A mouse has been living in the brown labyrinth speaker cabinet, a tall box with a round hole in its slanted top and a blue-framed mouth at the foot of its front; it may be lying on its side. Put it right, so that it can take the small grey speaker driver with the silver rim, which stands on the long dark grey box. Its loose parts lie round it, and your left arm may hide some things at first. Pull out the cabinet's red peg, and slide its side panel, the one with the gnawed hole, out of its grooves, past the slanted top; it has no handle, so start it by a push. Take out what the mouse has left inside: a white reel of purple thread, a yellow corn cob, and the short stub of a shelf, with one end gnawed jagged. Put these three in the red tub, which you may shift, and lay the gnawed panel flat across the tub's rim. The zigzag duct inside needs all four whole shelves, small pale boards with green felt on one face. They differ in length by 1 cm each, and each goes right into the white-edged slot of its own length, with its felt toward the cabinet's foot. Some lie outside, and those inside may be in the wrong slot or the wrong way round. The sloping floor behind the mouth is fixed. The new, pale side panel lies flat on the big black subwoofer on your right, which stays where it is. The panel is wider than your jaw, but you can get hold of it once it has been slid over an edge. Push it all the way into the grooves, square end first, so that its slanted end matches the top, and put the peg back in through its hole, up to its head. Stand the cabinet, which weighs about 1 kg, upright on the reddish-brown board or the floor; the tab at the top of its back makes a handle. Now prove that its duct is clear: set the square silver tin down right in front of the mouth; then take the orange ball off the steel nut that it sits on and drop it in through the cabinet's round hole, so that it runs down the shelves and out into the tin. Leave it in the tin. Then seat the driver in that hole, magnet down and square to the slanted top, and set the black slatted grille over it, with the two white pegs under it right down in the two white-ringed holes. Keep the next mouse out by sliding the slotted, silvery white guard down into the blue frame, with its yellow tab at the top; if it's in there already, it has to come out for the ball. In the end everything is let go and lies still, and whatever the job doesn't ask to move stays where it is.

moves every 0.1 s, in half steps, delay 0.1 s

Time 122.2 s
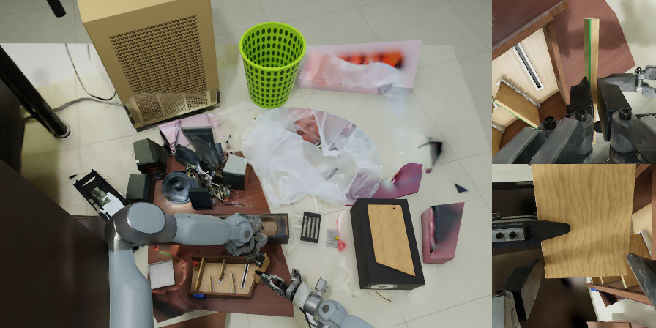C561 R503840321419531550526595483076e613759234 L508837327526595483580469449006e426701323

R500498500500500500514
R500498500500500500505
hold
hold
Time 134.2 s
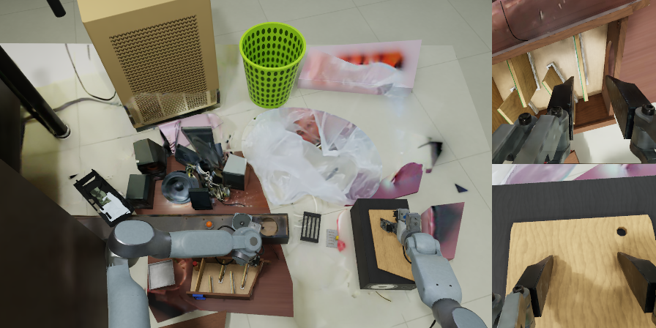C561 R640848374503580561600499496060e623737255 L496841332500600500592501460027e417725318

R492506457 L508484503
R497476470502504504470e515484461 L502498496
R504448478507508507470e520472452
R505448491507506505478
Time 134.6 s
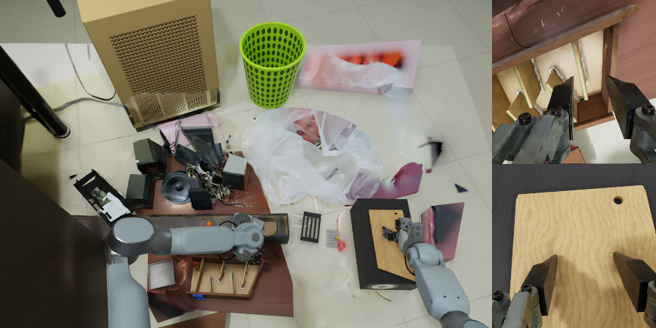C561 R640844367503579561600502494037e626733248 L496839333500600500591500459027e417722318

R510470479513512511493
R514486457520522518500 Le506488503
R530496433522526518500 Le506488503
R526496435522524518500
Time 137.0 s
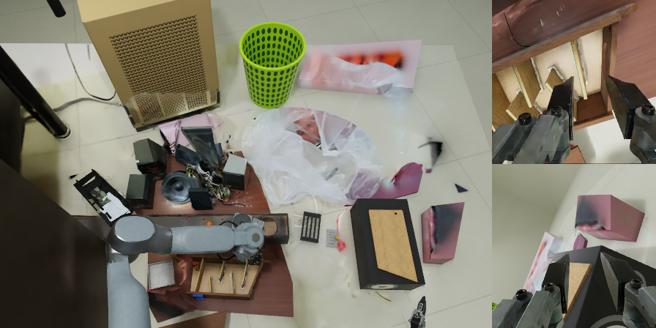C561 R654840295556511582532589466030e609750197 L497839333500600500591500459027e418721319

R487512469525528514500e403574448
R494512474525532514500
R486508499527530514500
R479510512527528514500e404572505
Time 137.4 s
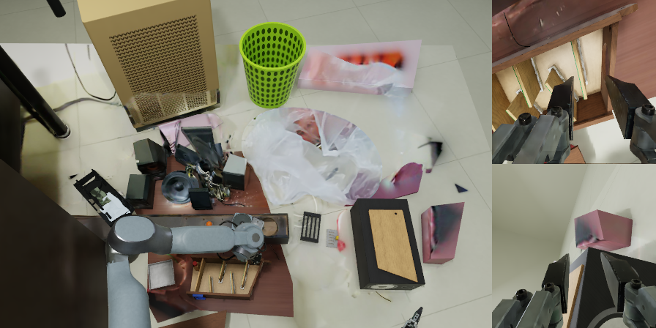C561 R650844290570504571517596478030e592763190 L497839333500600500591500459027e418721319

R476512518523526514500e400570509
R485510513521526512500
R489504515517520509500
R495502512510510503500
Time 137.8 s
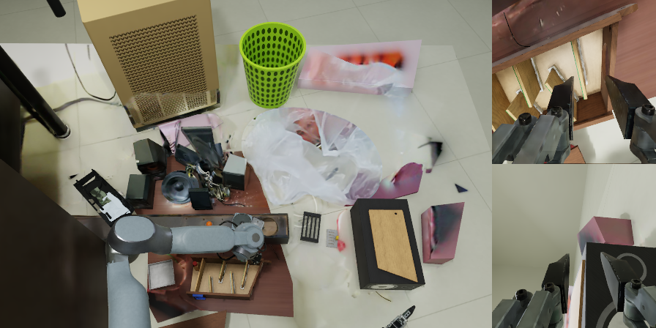C561 R644847293580502560506599490030e577774192 L497839333500600500591500459027e418721319

R497502508508508503500e447526511
R497504506508510503500e439528509
R494504503510514505500 Le504492504
R499500506508512503500 Le504490504
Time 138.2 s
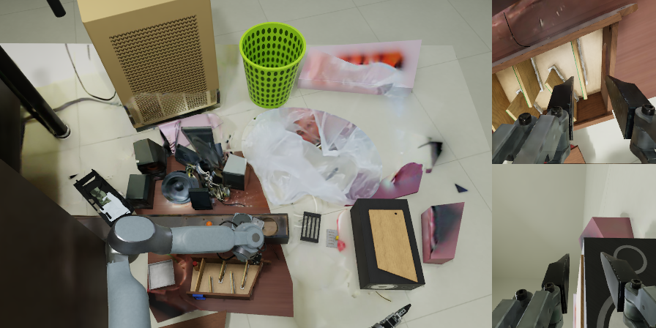C561 R642848294583501556503600495030e568779195 L497839332500600500591500459027e418720319

R495502509509510505500
R493504509509510505500
R499502506506506501500
R502498504
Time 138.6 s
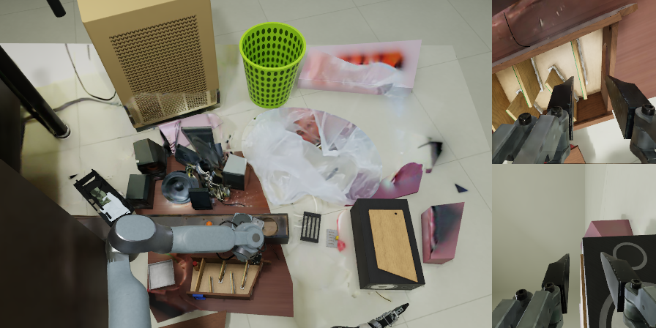C561 R640849295586501551500600499030e564781197 L497839333500600500591500459027e419720319

R506498499e490502501
R504496502e490502501
R504498500
R504496502
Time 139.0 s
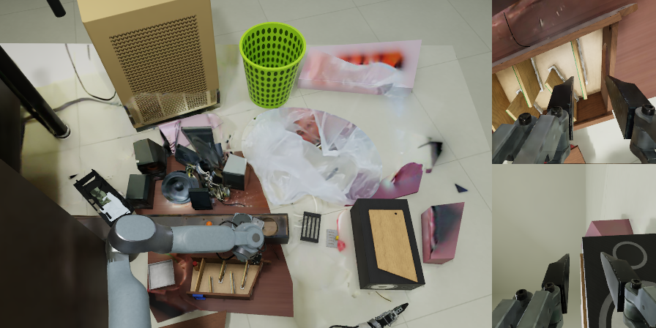C561 R641849295586500551500600499030e562782198 L497839333500600500591500459027e419720319

R504498502
R504498502
hold
R502498502
R502498502
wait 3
R513478513489494511470
R528456524480486522470
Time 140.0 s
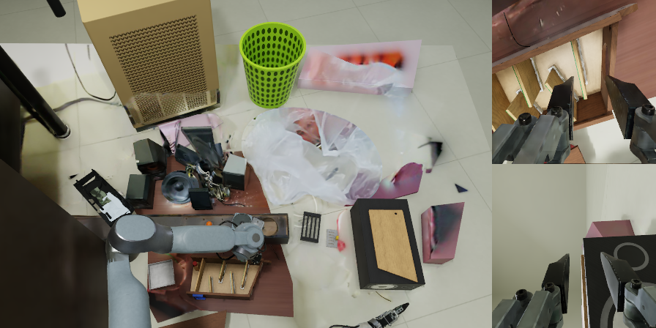C561 R642850296586506551496600496021e567779195 L497839333500600500591500459027e419720319

R531432531478480524480
R519440536478480524500e577428439
R505458556482482522500e550458475
R506468566485488517500
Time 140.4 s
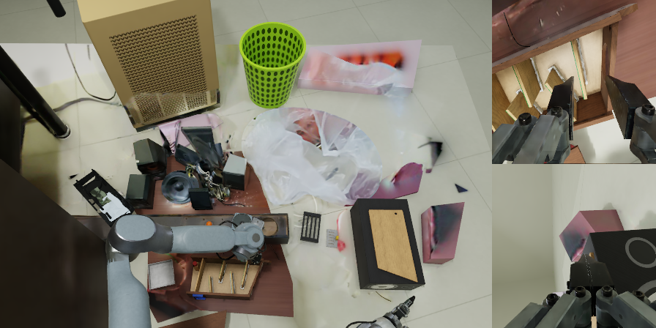C561 R647841303576529558480596478000e581768187 L497839333500600500591500459027e419720319

R504474570489490513500
R499484574489490511500
R491494575489490513500e519512538
R489496579489490513500e508522541
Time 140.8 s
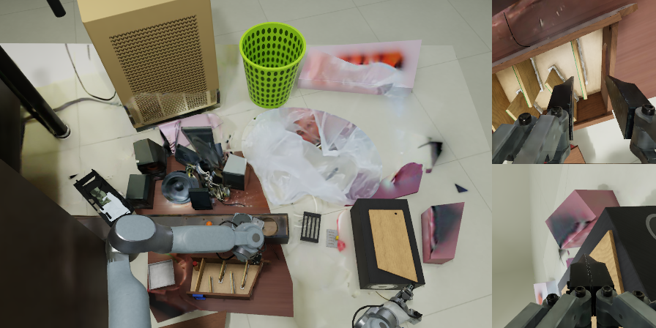C561 R647838317568541560474591467000e590766191 L497839333500600500591500459027e419720319

R495494555495496509500
R499492558495494507500
R494500565491492511500
R495496579489492511500e513520557
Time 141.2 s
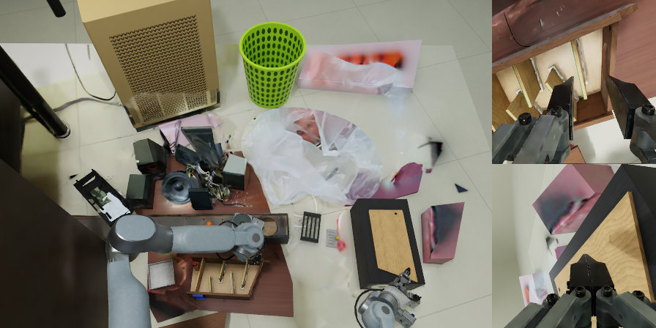C561 R646838329562550560469586461000e592769199 L497839333500600500591500459027e419720319

R495496555493494507500e489526539
R497498553495496509500
R497504560491494511500
R497496579489492511500
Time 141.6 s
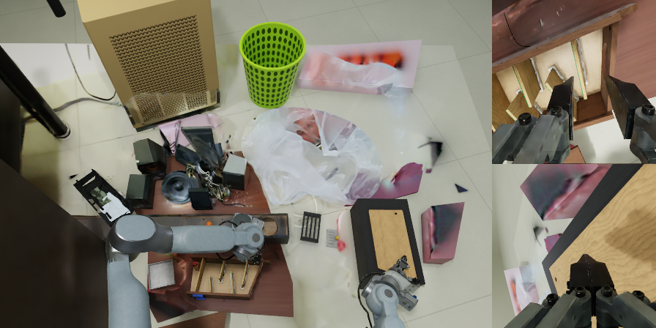C561 R645839340556558559465581453000e594772208 L497839333500600500591500459027e419720319

R497496556493494509500e496518551
R495498555493494509500e487522551
R493506561489494513500
R499494578489492511500
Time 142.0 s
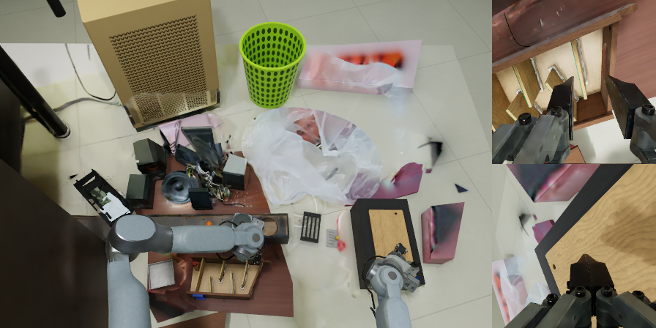C561 R644839352548566558462575446000e596773220 L497839333500600500591500459027e419720319

R501494556495496507500
R497500553493496507500e495506559
R491508561489492511500e497504575
R493498579489492513500
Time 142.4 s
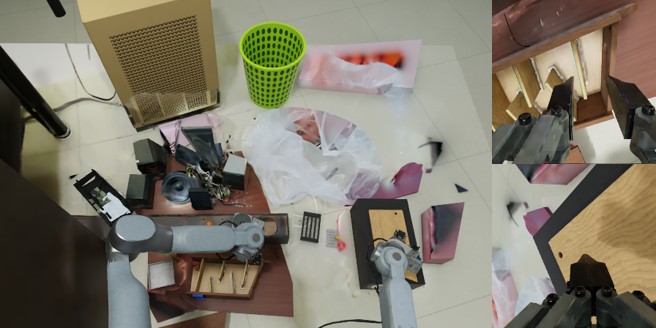C561 R643839365541572555460569439000e598773234 L497839333500600500591500459027e419720319

R501498554493496509500
R499502552493496507500
R493514559489494509500
R492508573489492511500
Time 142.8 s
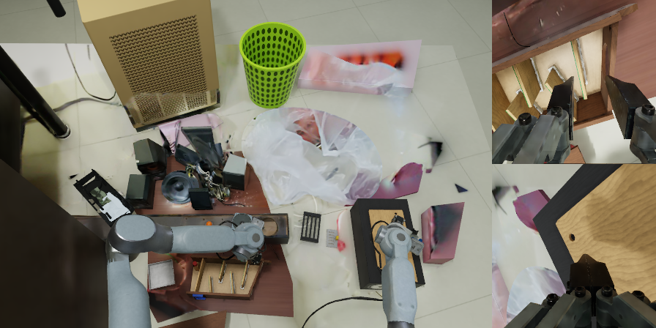C561 R642840377534578552459562433000e598771248 L497839333500600500591500459027e419720319

R497504553493496509500
R497516536
R493530529
R488530527
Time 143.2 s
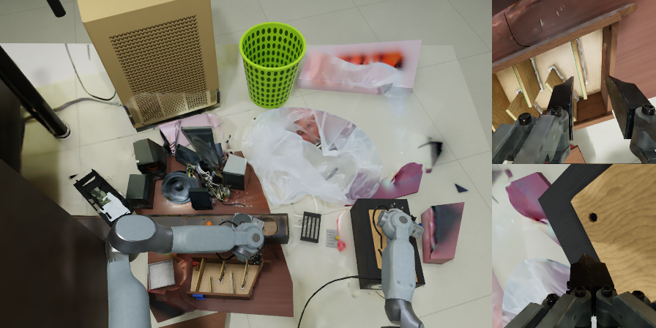C561 R641842386530581551458559431000e596769261 L497839333500600500591500459027e419720319

R494522523
R496516518
R495516512
R497512510
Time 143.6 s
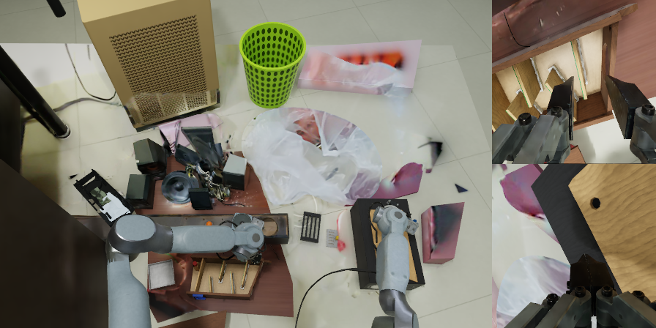C561 R640845390530581550457559431000e593768266 L497839333500600500591500459027e419720319

R497508506
R498510504
R498514502
R498518498
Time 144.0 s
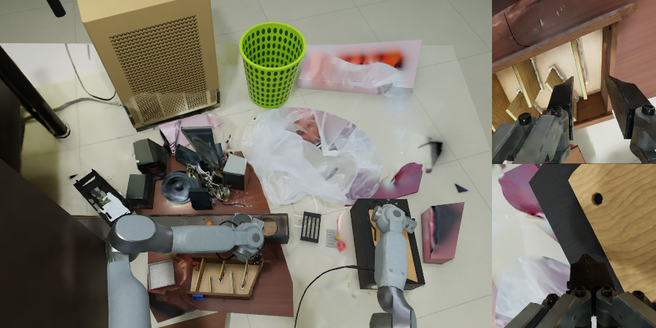C561 R640847391530581550457559431000e592768268 L497839333500600500591500459027e419720319

R498514498
R500508498
R498502500
hold
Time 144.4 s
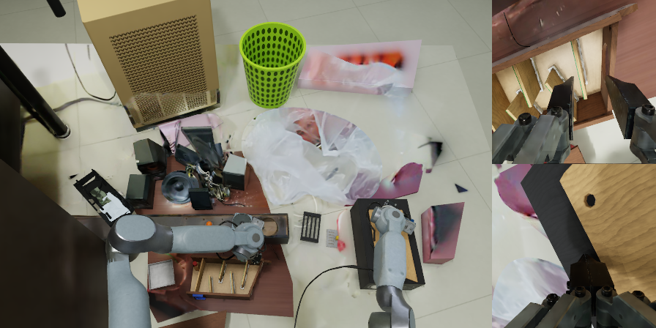C561 R640849391530581550457558431000e592768268 L497839333500600500591500459027e419720319

hold
R498502496
R499502490
R498504482
R502504474
R501502470
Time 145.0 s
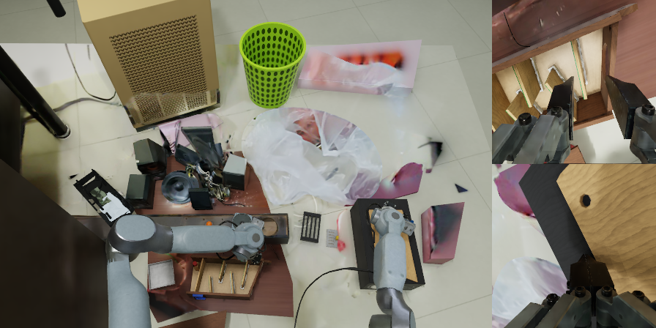C561 R639849389530581550458558431000e592769265 L497839333500600500591500459027e419720319

R501502466
R501504462
R500506458
R500506456
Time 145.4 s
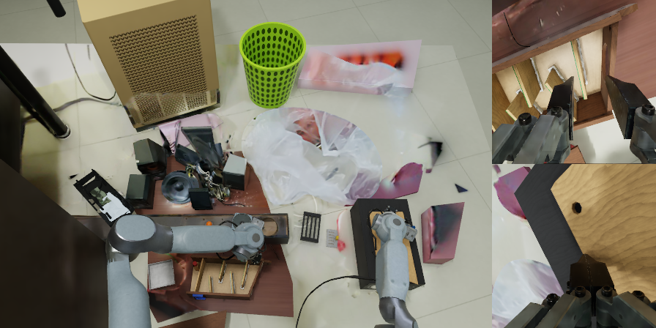C561 R639848383530581551458559431000e594771258 L497839333500600500591500459027e419720319

R500506454
R498508454
R498508456
R499506468
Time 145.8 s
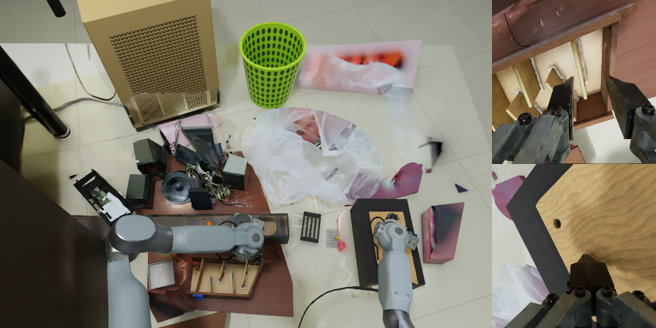C561 R639848376530581551458559431000e596772251 L497839333500600500591500459027e419720319

R500506472
R500506474
R500506474
R500506476
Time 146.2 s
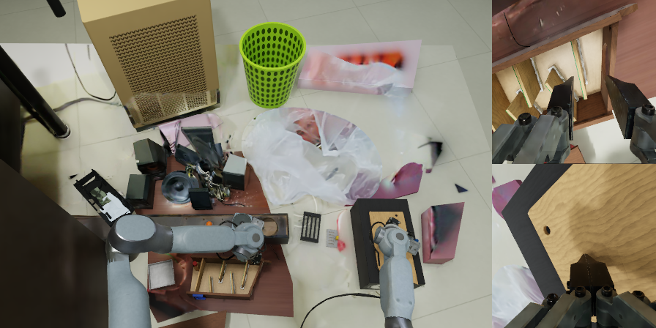C561 R639848372530581551458559431000e597772247 L497839333500600500591500459027e419720319

R500506478
R500506478
R500506478
R500506482
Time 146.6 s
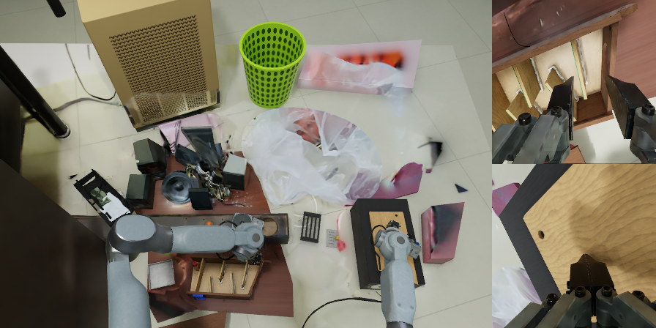C561 R639848369530581551458559431000e597773244 L497839333500600500591500459027e419720319

R499506488
R499506492
R499506492
R499506492
R499506492
R499506492
R499506492
R499506494
R500506496
R500506496
R502506496
R502506496
R500506496
R500506496
R502506496
R502506496
R500506496
R502482502494496497530
R505458508489492493530
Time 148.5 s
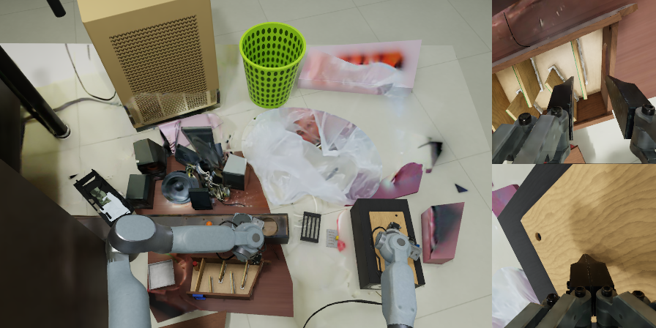C561 R639848368530582549459558430004e599771244 L497839333500600500591500459027e419720319

R507462515483484485525
R508476521480480482508
R508488521476478480500
R510492517476480480500
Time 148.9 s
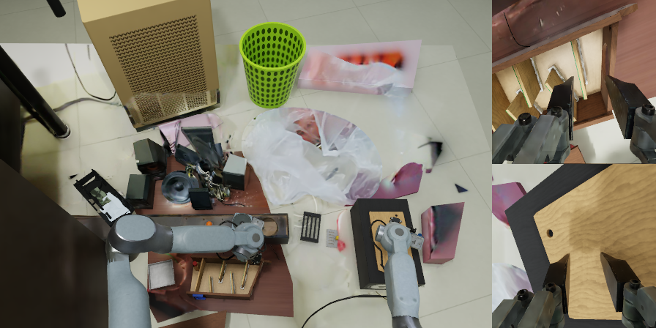C561 R641844369534585540474549417029e602767250 L497839333500600500591500459027e419720319

R510492519476480480540
R510494519476478480540
R510494519476478480540
R510496519476480480538
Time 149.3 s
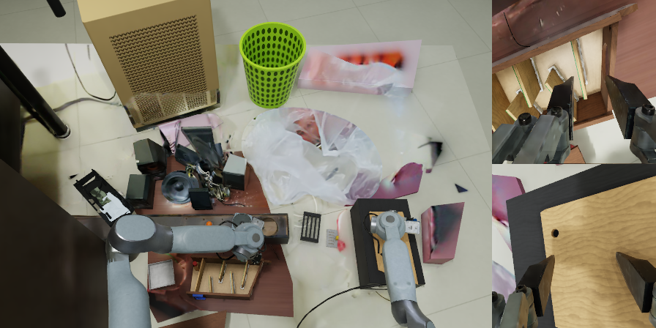C561 R643844371540586530493536407069e603763260 L497839333500600500591500459027e419720319

R506498520476480480526
R506498520476480482515
R508498519476480482500
R510496519476480480500
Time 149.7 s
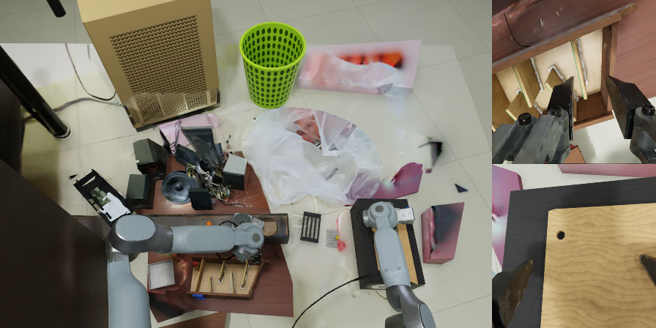C561 R644844373548585521510518402095e601760269 L497839333500600500591500459027e419720319

R508498517474478480500
R508498517474478480500
R508498517476480480500
R507500515476480480500
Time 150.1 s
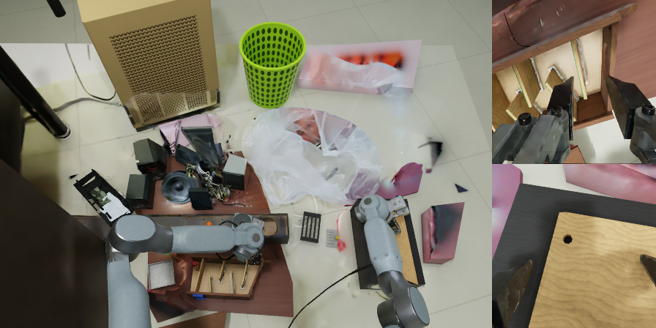C561 R646845375557581514526498404095e596758278 L497839333500600500591500459027e419720319

R505508512485488487500
R505516512493494495500
R505520508
R503522506
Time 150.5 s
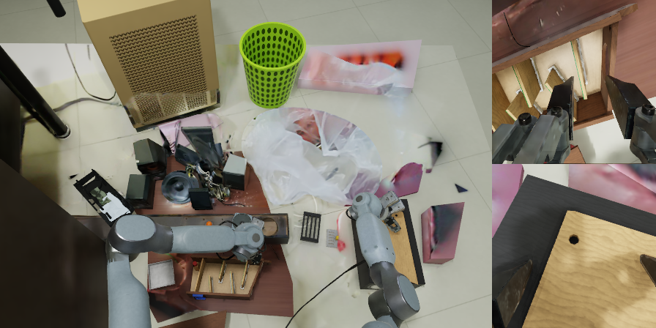C561 R646849377561579511532489406095e592757284 L497839333500600500591500459027e419720319

R501512506
R500504502
R497504492
R497504484
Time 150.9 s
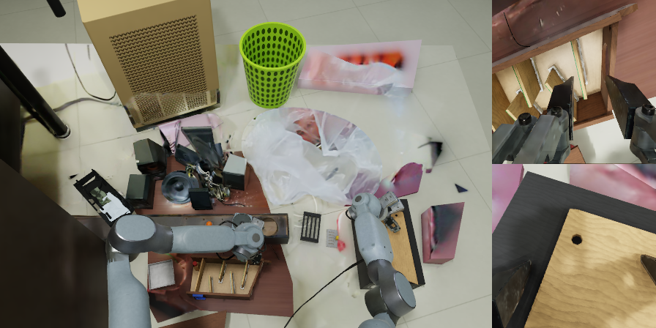C561 R647850377561578512532489406096e591757284 L497839333500600500591500459027e419720319

R498504478
R498504478
R497504468
R496504458
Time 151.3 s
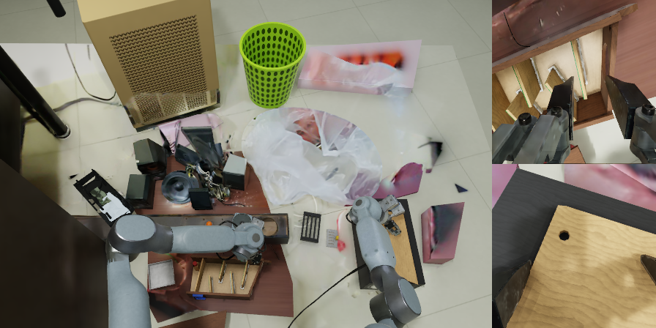C561 R647850373561578512532489406096e594759279 L497839333500600500591500459027e419720319

R496504454e523520446
R494504456e519520448
R494504456
R496504454
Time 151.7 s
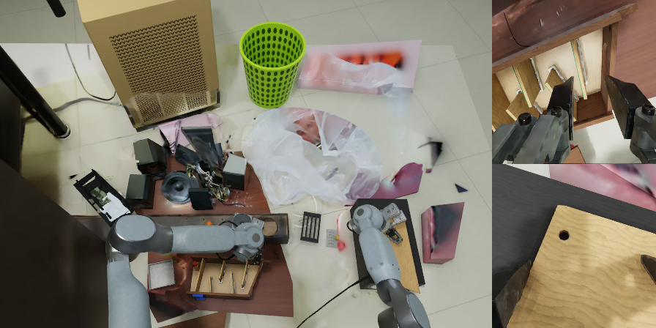C561 R647850364561578512532489406097e599761269 L497839333500600500591500459027e419720319

R496504454
R494504454
R499472462506502501460
R501442470512504501460
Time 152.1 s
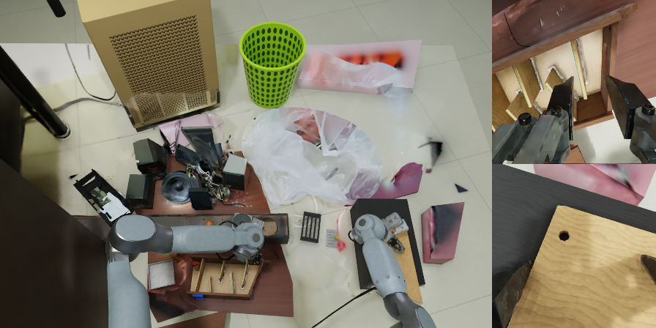C561 R646849355561578512531490405088e605761259 L497839333500600500591500459027e419720319

R507450461526506500460
R503478447534506501461
R499502448520504500473
R500500452522504500485e515496424
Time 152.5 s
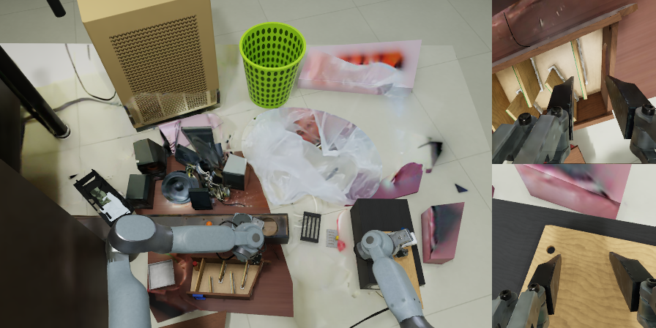C561 R649843345562575521525506403034e612758243 L497839333500600500591500459027e419720319

R504492449532508499500
R507498447522506498500
R502500450522504500500
R505494445532508501500
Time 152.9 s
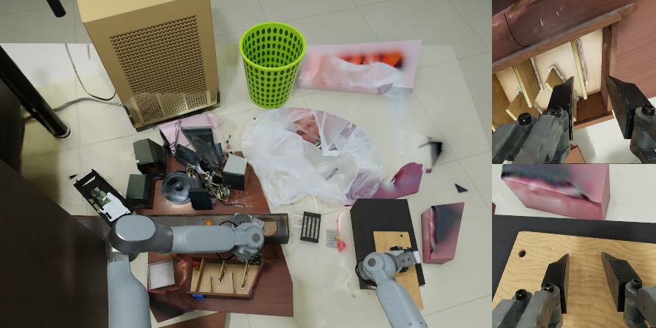C561 R649842337564570533520526406031e615756229 L497839333500600500591500459027e419720319

R507500447520506500500
R503500447520504500500
R509490445532508499500e470512406
R507500445520506498500e459524417
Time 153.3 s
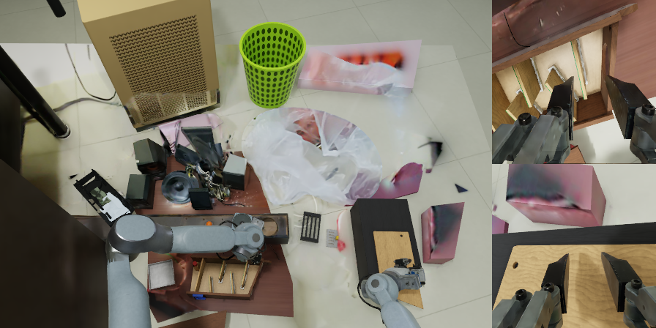C561 R652841326566562542516543411031e614754215 L497839333500600500591500459027e419720319

R505504439522508500500
R511488445532508499500
R507502445520508500500e437526425
R507502445522508500500e415538423
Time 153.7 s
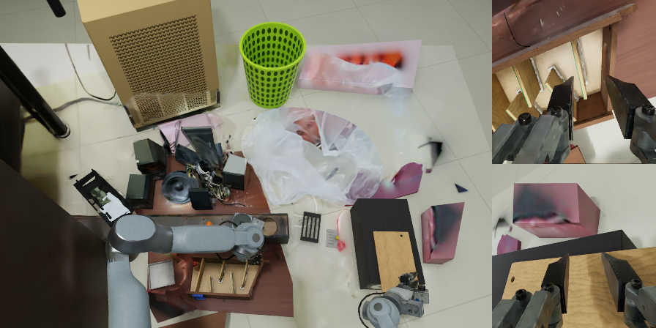C561 R653842314568555548512556418031e604758199 L497839333500600500591500459027e419720319

R513490443534510501500
R513498443522510500500
R515500442520510498500e409528448
R513492443530510499500e381536446
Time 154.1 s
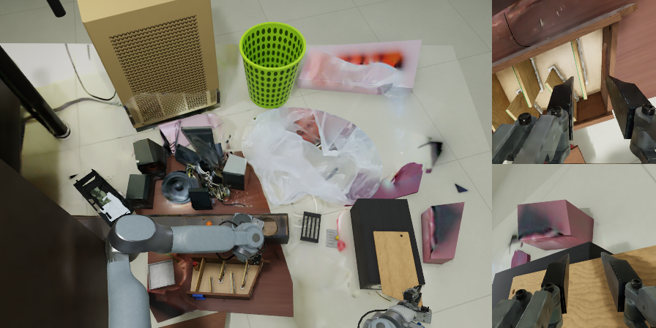C561 R654839306571544555509571431031e589763186 L497839333500600500591500459027e419720319

R513504439520510502500
R515500442524510500500
R513492443534510497500e410520478
R500516438534514501500e403530493
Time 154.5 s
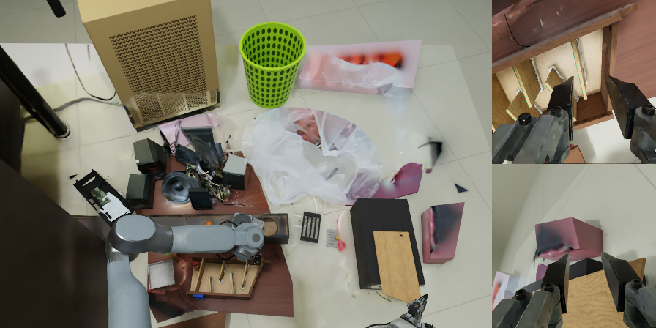C561 R655839295574533558505584446031e572768180 L497839333500600500591500459027e419720319

R498518456536514501500
R487518491538512499500
R484522503538512499500
R479526516536512501500e473540553
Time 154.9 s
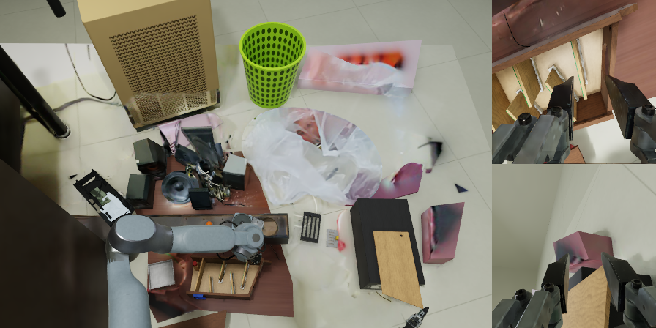C561 R653842289580517558501595470031e558774183 L497839333500600500591500459027e419720319

R481524516530510501500e492530547
R478522522522506500500
R485514515512504501500
R489510513510504501500e512508519
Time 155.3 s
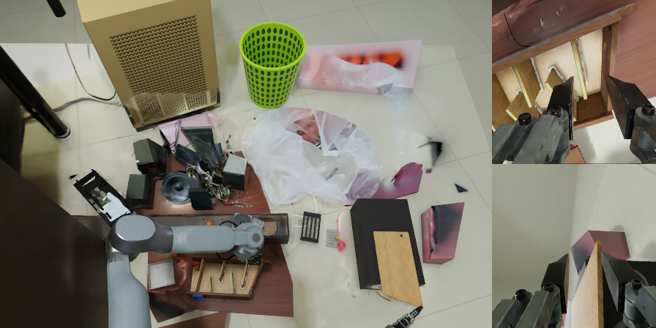C561 R650846291583509555499599486031e555780191 L497839333500600500591500459027e419720319

R491504511512502499500e522506518
R486508519512500499500
R485510517512502501500
R487510515514504501500
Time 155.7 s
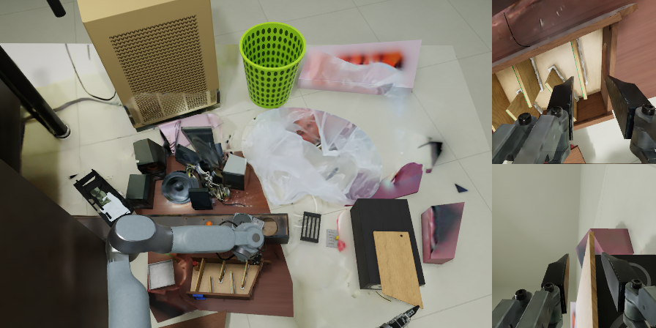C561 R648848293584504554499600494031e556781195 L497839333500600500591500459027e419720319

R491508511514504499500e515510529
R495506509508504499500e529502515
R495502512
R495498512
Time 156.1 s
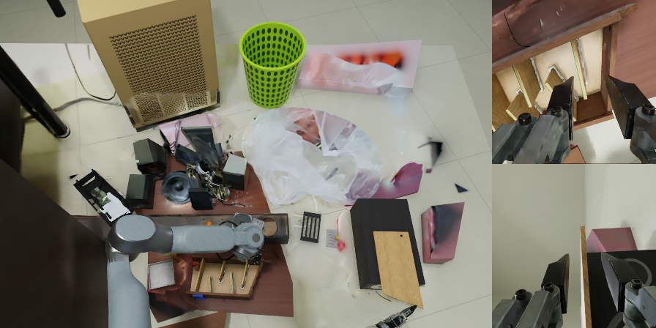C561 R647849293585501552499600499031e557783198 L497839333500600500591500459027e419720319

R499496508
R501494506
R500496504
R500498502
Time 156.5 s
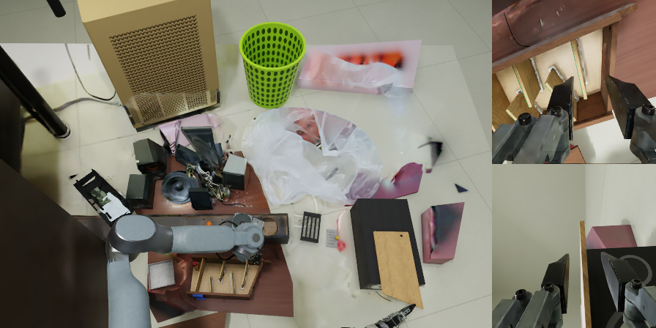C561 R647849294585501552500600499031e558783199 L497839333500600500591500459027e419720319

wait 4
R500498522
R500498540
R501496552
R500498550e521508534
R501500530500500500469e518504520
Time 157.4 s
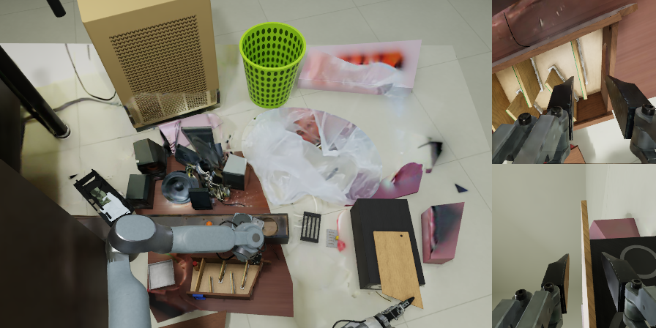C561 R647849302586501552499600500031e559784203 L497839333500600500591500459027e419720319

R497498514500500500469
R498502500500500500479
hold
hold
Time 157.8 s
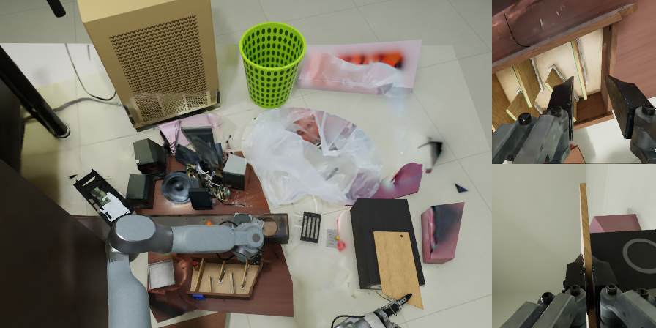C561 R647849303585501552500600500005e561784204 L497839333500600500591500459027e419720319

hold
R488470505500494500496
R481442510500488500496
R467450515502474498496
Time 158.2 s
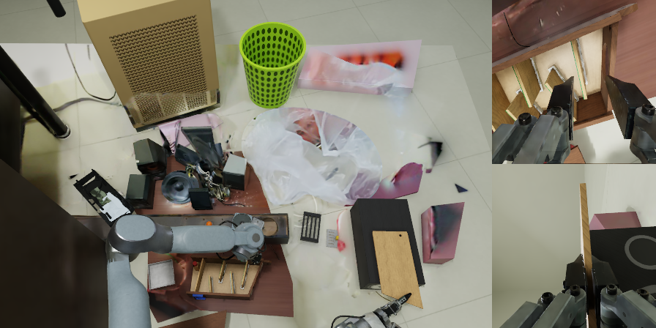C561 R645844304584501555499600499005e562783201 L497839333500600500591500459027e419720319

R455476518502464498496
R449498515500462498496
R449500515500462498496e554468471
R449500519500462498496e554470479
